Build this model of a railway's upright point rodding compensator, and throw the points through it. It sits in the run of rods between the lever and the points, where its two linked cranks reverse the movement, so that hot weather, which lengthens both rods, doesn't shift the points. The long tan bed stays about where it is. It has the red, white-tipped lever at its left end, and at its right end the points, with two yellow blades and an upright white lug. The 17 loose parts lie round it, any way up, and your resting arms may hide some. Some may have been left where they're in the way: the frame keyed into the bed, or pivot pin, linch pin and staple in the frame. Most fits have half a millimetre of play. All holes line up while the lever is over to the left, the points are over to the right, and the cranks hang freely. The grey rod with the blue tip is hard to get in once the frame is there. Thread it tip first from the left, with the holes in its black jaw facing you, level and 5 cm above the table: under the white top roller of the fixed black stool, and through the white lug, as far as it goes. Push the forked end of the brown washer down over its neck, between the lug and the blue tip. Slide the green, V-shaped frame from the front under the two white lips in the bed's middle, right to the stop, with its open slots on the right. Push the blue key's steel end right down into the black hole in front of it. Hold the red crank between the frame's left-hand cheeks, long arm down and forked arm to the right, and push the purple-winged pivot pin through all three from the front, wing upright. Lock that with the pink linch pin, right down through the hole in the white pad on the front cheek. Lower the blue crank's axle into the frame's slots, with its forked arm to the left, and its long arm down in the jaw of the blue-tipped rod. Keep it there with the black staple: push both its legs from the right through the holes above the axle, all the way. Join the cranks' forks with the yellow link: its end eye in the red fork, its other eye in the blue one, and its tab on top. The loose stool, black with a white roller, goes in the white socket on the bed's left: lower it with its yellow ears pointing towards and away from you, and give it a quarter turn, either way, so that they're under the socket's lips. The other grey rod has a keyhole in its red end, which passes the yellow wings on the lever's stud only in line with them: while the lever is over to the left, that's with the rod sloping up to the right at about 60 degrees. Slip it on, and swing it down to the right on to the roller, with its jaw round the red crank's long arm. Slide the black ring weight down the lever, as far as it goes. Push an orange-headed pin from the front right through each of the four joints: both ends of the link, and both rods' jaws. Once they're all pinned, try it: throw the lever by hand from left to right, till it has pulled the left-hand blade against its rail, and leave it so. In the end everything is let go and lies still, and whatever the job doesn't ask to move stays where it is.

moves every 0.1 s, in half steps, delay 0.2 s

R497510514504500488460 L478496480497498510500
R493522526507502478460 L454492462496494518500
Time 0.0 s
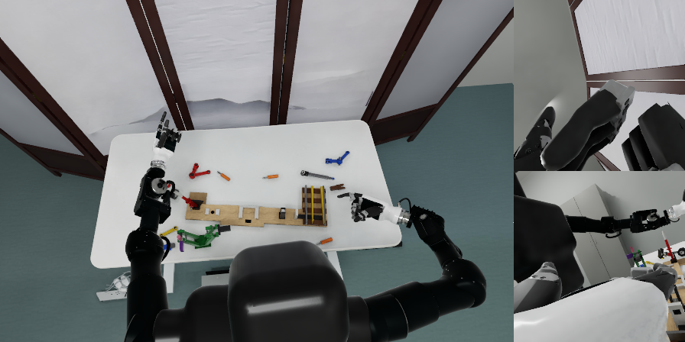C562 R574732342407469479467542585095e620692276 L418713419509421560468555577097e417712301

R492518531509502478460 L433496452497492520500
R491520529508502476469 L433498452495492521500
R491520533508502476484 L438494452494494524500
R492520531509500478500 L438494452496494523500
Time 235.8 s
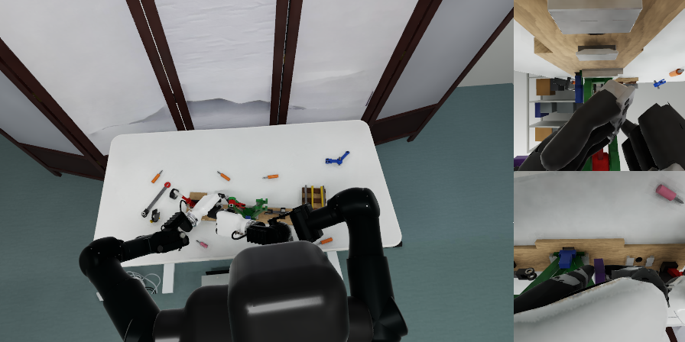C562 R473754331499597523400497505009e560676320 L475769355593536500502494600005e398699294

hold
hold
R501500508
R500500513
R500500513
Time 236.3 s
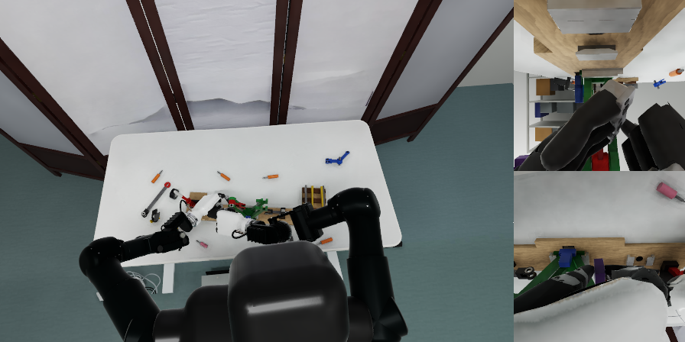C562 R473754331499597523400497505009e560676320 L475768355593536500502494600005e398699294

R500500506
hold
hold
hold
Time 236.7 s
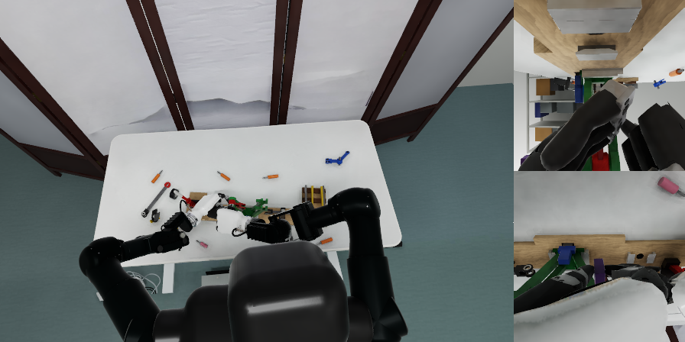C562 R473754333499597523400497506009e560676320 L475768355593536500502494600005e398699294

R500498506
R500498511
R502500510
R501500508
R501498508
R503498508
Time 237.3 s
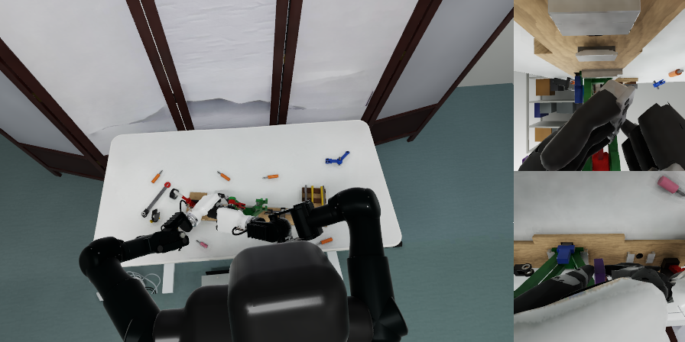C562 R473754333498597523400497505009e560676320 L475769355593536500502494600005e398699294

R503498508
R503500508
R502500506
R502500506
R502500506
R501500504
R501500504
R501500504
R501500504
R501500504
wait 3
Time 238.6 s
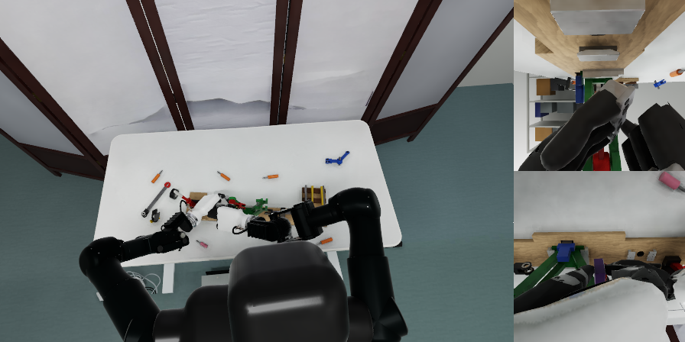C562 R473754334499597523400497506009e560676320 L475769355593536500502494600005e398699294

L501500502500500500519
L501500502500500500519
L501500502500500500508
hold
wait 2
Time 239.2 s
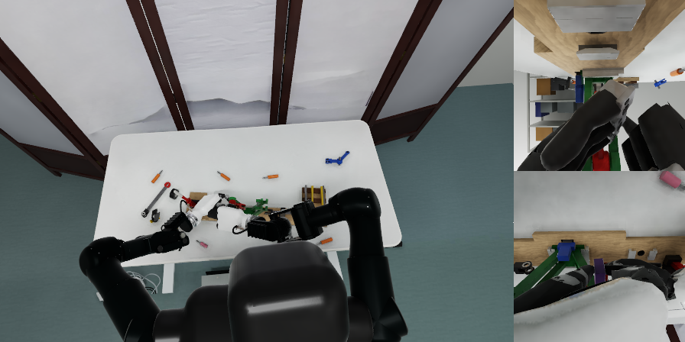C562 R473754335499597523400497506009e560676320 L476769355593536500503494600013e398699294

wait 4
R499500503
R499500504
R500500506
R499500509
R500500506
hold
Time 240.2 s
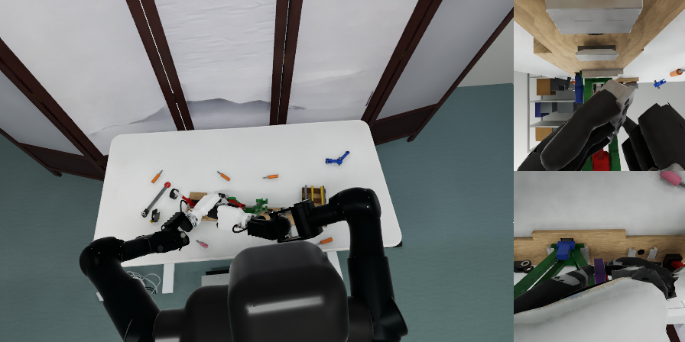C562 R473754336499597523400497506009e560676320 L476769355593536500503494600013e398699294

hold
hold
R499500504
R500500511
R502500510
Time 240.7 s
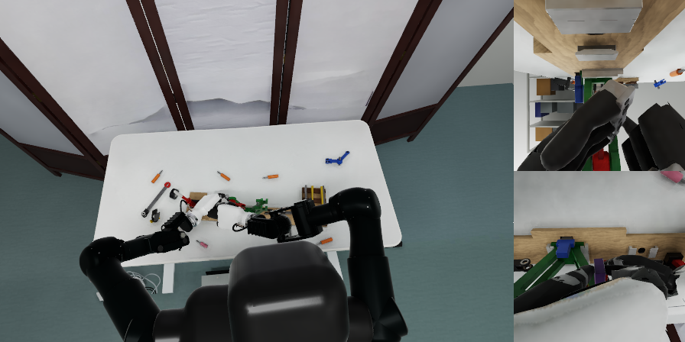C562 R473754336499597523400497506009e561675320 L476769355593536500503494600013e398699294

hold
hold
hold
hold
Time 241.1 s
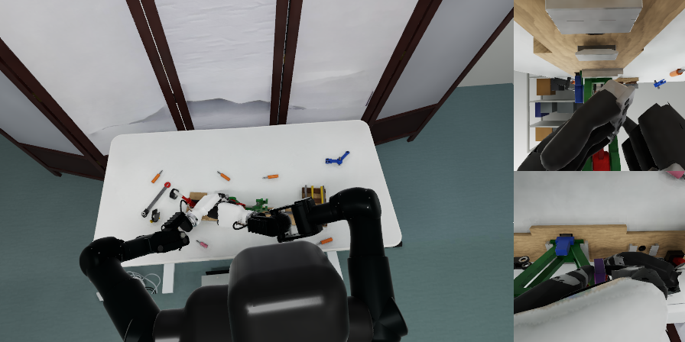C562 R473754338499597523400497506009e561675320 L476769355593536500503494600013e398699294

R499500504
R499500509
R500500506
hold
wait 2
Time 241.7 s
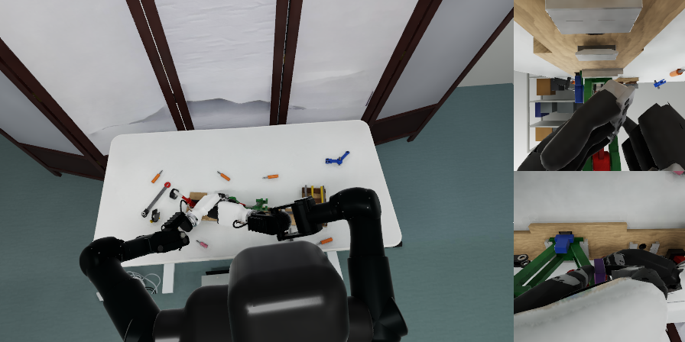C562 R473754339499597523400497506009e561675320 L476769355593536500503494600013e398699294

R500498506
R500498511
R501500508
hold
hold
